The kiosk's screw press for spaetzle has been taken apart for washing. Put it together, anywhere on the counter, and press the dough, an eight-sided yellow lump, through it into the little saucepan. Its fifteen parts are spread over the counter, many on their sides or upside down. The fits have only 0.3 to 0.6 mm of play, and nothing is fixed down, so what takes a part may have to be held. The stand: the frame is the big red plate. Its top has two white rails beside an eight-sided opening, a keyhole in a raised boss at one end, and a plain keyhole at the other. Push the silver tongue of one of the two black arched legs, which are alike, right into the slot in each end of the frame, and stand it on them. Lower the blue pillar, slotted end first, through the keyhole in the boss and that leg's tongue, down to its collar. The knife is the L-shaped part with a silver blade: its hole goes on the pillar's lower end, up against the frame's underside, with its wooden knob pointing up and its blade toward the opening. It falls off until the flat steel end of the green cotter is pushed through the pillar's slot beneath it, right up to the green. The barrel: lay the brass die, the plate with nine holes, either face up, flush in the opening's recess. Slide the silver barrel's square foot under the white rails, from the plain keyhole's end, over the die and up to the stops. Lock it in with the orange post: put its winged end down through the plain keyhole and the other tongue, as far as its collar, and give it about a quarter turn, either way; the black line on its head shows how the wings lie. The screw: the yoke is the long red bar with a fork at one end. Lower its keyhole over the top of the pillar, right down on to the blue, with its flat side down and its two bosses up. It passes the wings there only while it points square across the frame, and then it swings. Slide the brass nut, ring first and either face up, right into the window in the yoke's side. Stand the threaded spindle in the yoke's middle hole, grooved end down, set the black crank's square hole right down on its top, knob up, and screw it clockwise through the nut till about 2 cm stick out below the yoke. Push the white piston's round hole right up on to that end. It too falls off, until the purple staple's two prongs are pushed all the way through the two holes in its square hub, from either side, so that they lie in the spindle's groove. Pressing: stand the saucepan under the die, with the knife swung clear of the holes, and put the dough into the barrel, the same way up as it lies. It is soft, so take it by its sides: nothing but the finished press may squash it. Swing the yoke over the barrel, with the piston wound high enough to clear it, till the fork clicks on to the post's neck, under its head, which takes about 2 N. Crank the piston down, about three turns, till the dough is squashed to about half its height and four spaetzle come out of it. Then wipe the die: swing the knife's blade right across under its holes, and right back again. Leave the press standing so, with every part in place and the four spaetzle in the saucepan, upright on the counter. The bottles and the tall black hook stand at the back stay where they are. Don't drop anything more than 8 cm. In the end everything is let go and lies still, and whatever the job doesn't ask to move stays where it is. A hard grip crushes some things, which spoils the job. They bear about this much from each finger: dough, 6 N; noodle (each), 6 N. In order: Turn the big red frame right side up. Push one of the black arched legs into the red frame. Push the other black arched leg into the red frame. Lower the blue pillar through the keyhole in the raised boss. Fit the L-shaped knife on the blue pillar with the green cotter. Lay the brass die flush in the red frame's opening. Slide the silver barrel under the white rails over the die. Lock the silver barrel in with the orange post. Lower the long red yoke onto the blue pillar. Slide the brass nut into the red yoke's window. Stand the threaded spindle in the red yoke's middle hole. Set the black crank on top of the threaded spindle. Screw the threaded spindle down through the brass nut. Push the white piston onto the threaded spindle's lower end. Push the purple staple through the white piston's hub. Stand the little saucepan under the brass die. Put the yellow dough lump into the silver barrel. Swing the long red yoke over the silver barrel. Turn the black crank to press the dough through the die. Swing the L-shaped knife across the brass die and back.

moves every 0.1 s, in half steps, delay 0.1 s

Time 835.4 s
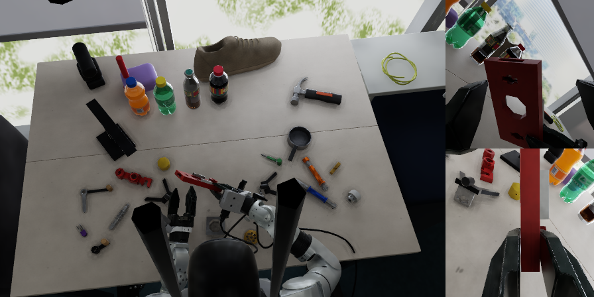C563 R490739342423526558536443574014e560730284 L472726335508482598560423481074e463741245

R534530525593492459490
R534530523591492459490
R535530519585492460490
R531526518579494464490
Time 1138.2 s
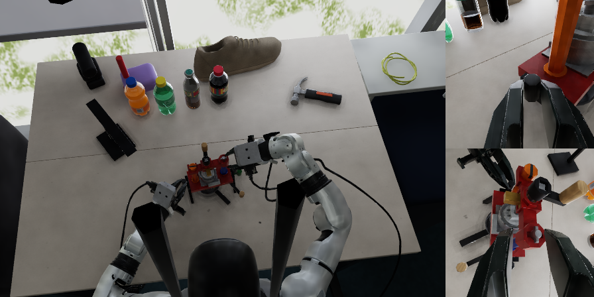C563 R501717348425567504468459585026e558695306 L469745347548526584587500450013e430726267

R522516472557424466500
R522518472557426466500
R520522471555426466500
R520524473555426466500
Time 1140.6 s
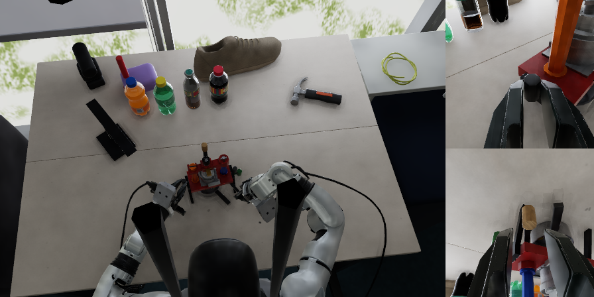C563 R513744337482595525421501439026e556699307 L469745347548526584587500450013e430726267

hold
hold
hold
hold
hold
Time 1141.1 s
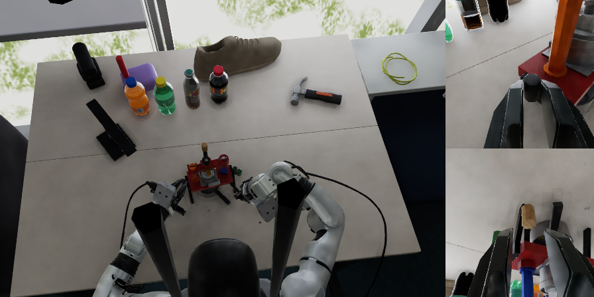C563 R513744336480595524421499438026e556700306 L469745347548526584587500450013e430726267

R496510504502498504500
R493518508502498506500
R495520510
R497518508
R497518508504498500500
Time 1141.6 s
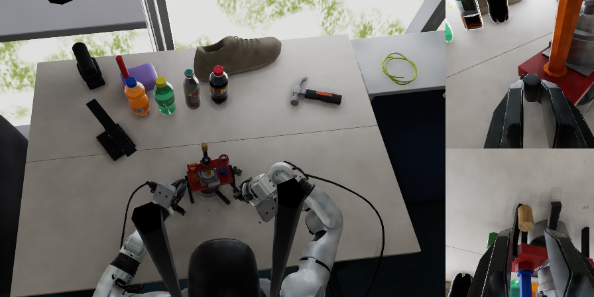C563 R512746337478594524422497438026e555702306 L469745347548526584587500450013e430726267

R498522506
R498518506e502496500
R498516506e502490502
R500520504
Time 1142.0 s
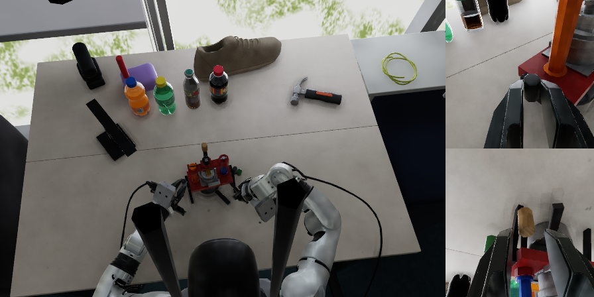C563 R511748338476594525422497437026e555703306 L469745347548526584587500450013e430726267

R500518502500500498474
R500512502500500498474
R502510500500500498486
R502510498500500498488
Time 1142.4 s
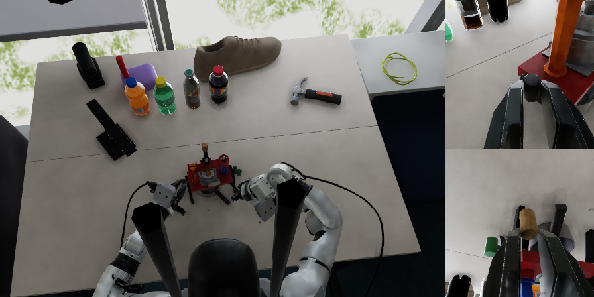C563 R511749339476594525422497437013e555702306 L469745347548526584587500450013e430726267

R502508498500500496488
R502508498500500498488
R500508498
R500506498
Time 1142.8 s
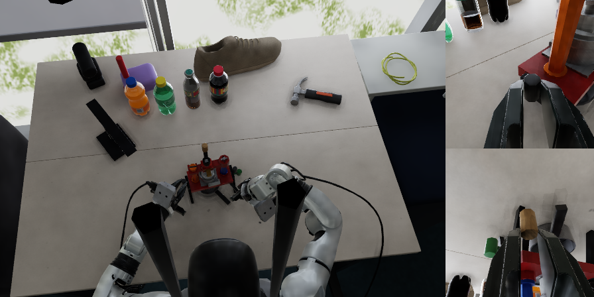C563 R511749339476594525422497437013e555703306 L469745347548526584587500450013e430726267

R502506500
R502504500
R502504500
hold
